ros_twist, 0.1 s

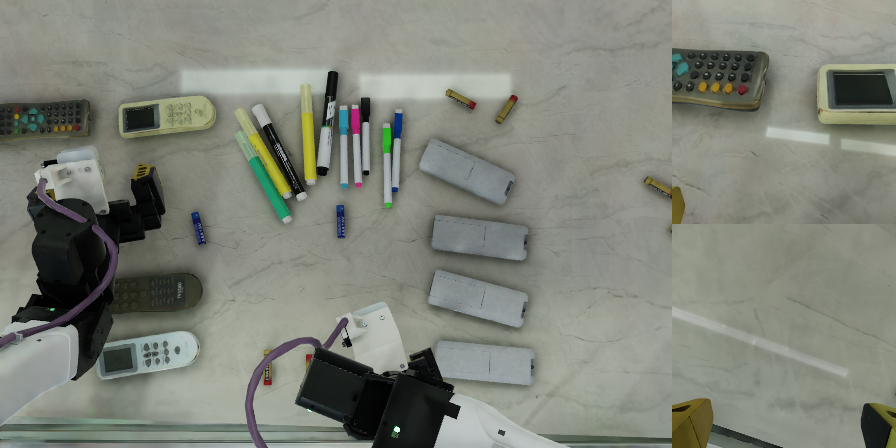R 116 -49 47, 12 4 -99, 35 -94 0, 65. L 370 305 50, 83 16 -53, 17 -98 -4, 93. Camera 151 -1 847, 20 1 -98, 0 -100 -1

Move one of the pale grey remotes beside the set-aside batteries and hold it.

right_twist: {linear: {x: -0.026, y: -0.180, z: 0.005}, angular: {x: 0.20, y: -0.16, z: 0.90}}
right_gripper: {position: 0.066}
left_twist: {linear: {x: 0.000, y: 0.000, z: 0.000}, angular: {x: 0.00, y: 0.00, z: 0.00}}
left_gripper: {position: 0.093}
